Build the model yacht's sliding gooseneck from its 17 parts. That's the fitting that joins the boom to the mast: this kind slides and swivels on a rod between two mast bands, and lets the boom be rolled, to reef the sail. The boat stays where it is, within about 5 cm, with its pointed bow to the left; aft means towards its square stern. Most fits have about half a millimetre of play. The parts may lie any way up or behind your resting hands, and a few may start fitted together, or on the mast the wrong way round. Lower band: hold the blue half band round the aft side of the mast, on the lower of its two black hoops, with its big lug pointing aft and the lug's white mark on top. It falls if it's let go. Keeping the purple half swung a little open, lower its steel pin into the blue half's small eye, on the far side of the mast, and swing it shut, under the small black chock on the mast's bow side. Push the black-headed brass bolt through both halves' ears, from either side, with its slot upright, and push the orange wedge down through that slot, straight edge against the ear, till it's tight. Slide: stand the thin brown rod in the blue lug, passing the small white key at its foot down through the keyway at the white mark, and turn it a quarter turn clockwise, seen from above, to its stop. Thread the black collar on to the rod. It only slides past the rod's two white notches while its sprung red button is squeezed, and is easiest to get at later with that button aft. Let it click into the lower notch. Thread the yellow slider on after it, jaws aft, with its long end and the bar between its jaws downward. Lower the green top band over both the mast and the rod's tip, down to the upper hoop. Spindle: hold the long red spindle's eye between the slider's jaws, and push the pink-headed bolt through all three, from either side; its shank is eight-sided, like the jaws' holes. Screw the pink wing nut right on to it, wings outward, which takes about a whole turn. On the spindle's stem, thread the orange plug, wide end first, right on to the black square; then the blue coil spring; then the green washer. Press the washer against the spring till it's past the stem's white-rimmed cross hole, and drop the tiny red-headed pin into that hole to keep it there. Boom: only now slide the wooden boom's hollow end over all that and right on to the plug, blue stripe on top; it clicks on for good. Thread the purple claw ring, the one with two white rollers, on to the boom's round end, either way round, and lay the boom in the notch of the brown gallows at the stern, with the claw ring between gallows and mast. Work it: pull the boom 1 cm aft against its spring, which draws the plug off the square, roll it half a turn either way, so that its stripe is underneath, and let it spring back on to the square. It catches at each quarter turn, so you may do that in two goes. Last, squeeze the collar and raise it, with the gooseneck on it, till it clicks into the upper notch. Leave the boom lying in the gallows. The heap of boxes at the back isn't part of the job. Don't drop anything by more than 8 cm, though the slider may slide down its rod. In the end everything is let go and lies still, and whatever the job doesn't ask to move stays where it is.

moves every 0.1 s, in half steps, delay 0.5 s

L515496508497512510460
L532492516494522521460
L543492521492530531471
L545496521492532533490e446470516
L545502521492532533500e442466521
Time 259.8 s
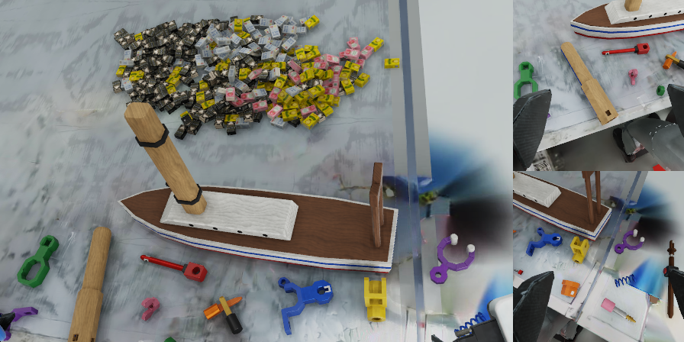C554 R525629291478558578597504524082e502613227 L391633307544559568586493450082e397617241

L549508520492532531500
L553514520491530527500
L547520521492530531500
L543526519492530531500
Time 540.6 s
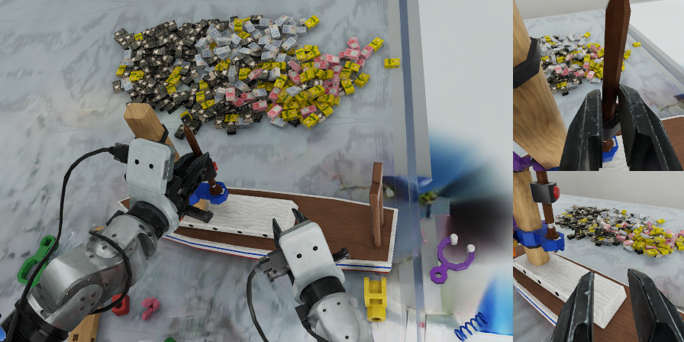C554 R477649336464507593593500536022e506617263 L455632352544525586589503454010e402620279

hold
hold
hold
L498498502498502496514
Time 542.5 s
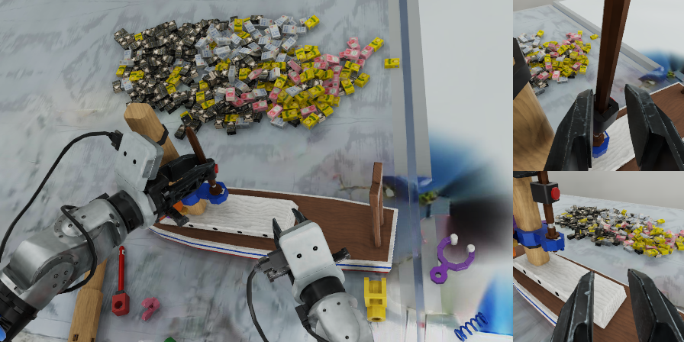C554 R477649336464507593593500536022e506617263 L457633350569528567570498429020e396616282

L490484515506494499500
L492484515506494499500
L491484513506494499500
L491484513506494499500
L491484513506496499500
L491484513506496499500
L491484513506496499500
L490484515506494499500
L490484515506494499500
L490484515506494499500
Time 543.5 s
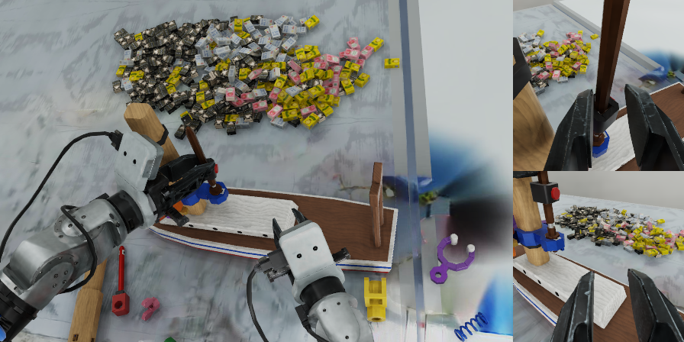C554 R477649336464507593593500536022e506617263 L457633350568528567571498429020e396616282

L490484515506494499500
L488482518508486503500
L486484520509478505500
L490486515507474507500
L491490511505468505500
L493494507505462505500
L494496503504458504500
L496496502504458502500
L496496500504460502500
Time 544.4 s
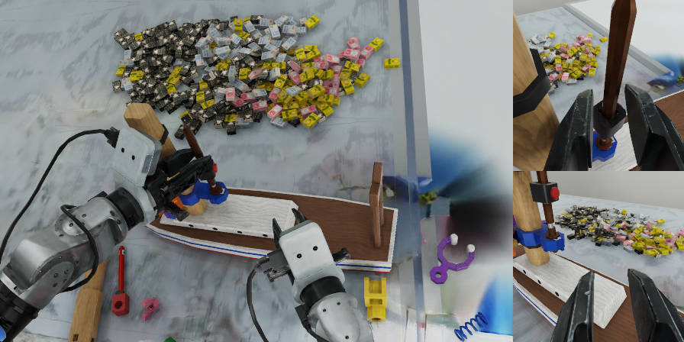C554 R477649336464507593593500536022e506617263 L455632352563527573576500435020e397616282

L496496500504460502500
L496496500504458502500
L496498500504458502500
L494502501502458504500
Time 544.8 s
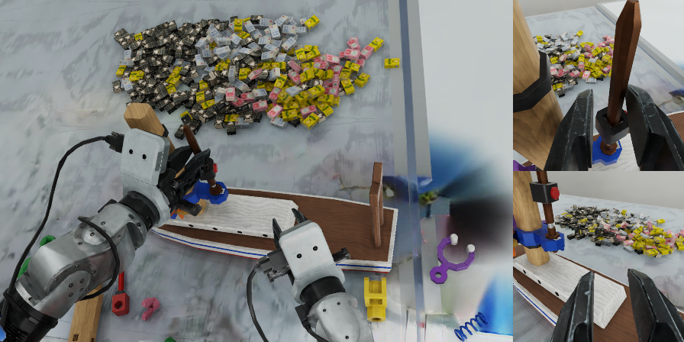C554 R477649336464507593593500536022e506617263 L455631354544527585588502453020e402619281

L496498500504460504500
L500494500504474504500
L500496500504488504500
L502494498
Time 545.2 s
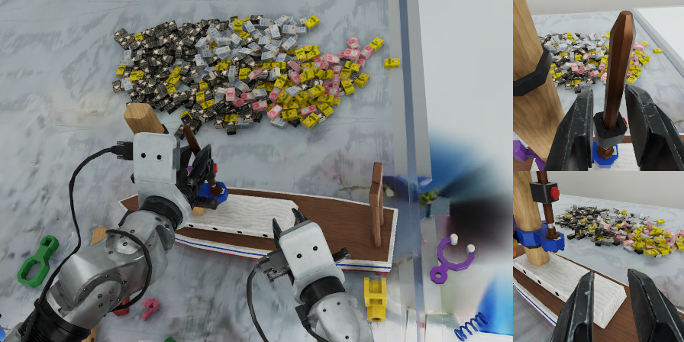C554 R477649336464507593593500536022e506617263 L454630354523526594597501476020e411622279

L508492497
L508492497
L508492497
L508492497
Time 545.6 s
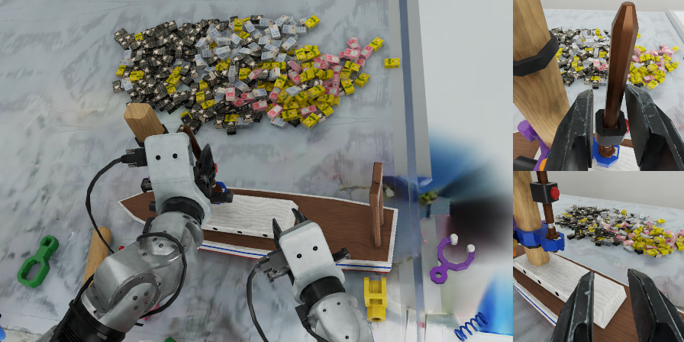C554 R477649336464507593593500536022e506617263 L453631354503526596600502497020e419623278

L508492497
L508492497
L508494497
L506494499
L504496500
hold
L502498500500500500479
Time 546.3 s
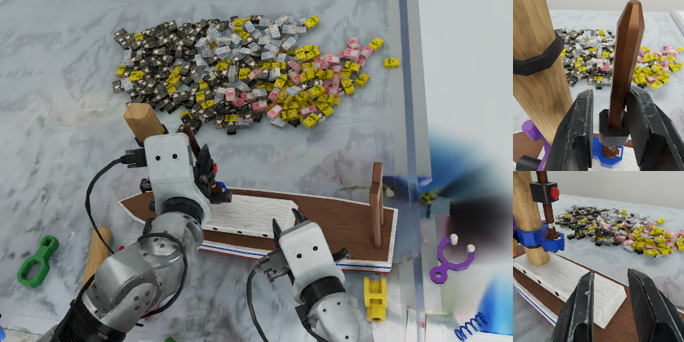C554 R477649336464507593593500536022e506617263 L453631354501526597600503498020e419623278

L502498500500500500479
L502498500500500500491
L502498500500500500491
L502498500500500500491
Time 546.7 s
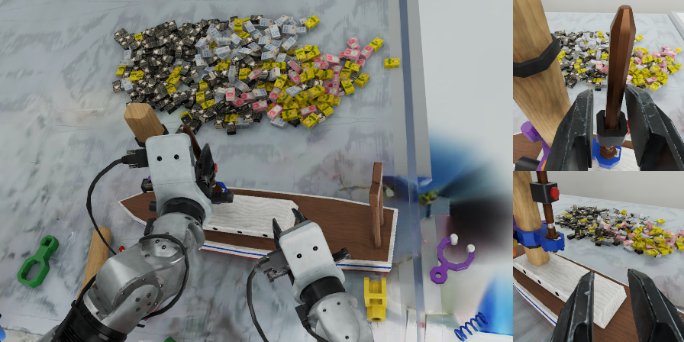C554 R477649336464507593593500536022e506617263 L453631354502525597600503497020e419623278

hold
hold
hold
hold
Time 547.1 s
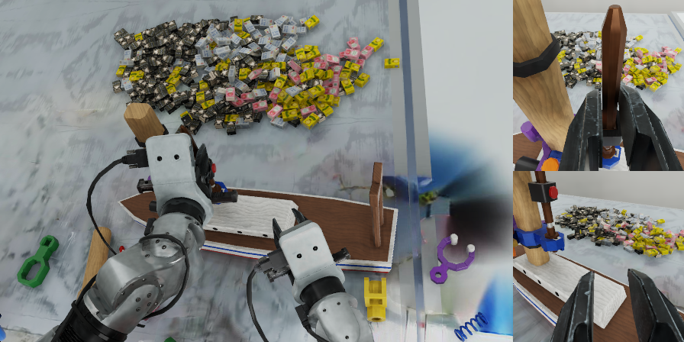C554 R477649336464507593593500536022e506617263 L454631354502525597600503497010e419623278

L504500502500516500491
L504500502500532500491
L508500499500544500491
L508500497498544498491
L506502497496544498491
L504502498496542496491
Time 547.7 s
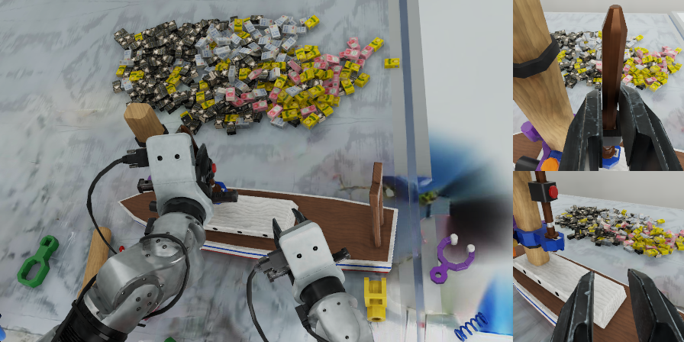C554 R477649336464507593593500536022e506617263 L454630354502525597600503497010e418623278

L502500500498528496491
L498500500498512496491
hold
hold
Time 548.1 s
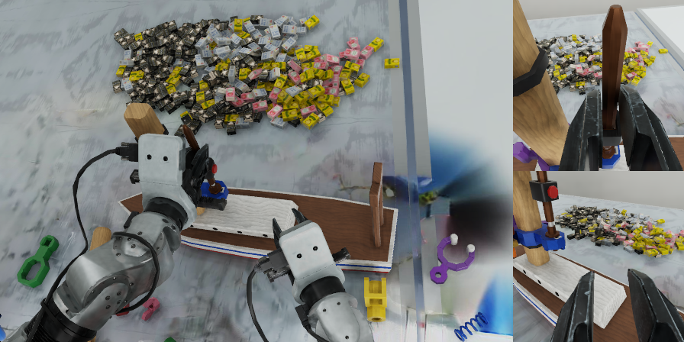C554 R477649336464507593593500536022e506617263 L455630354526525593596505472010e410622279

hold
hold
hold
hold
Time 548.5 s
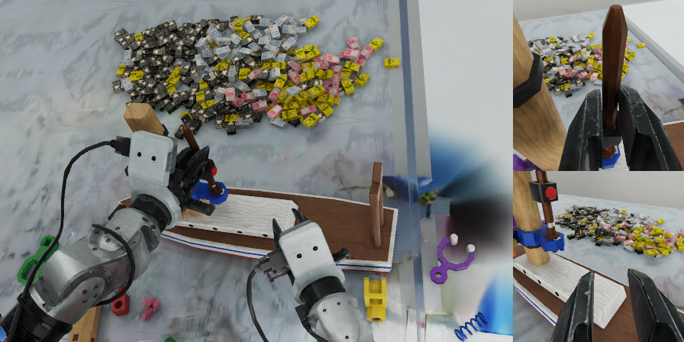C554 R477649336464507593593500536022e506617263 L455631354539526588591504459010e404620280

hold
hold
L500500502500500500514
L500500502500500500512
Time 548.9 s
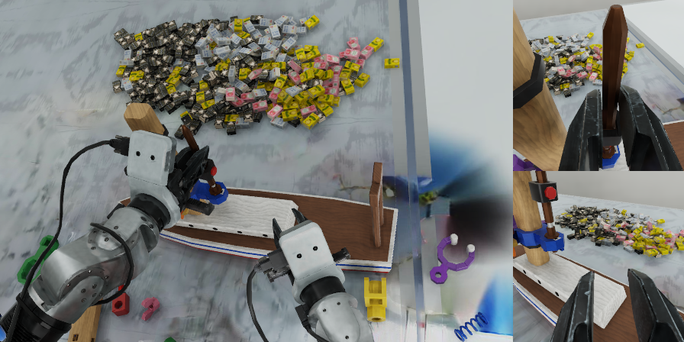C554 R477649336464507593593500536022e506617263 L455631354539526588591503458010e404620280

L498500502500498500509
hold
hold
hold
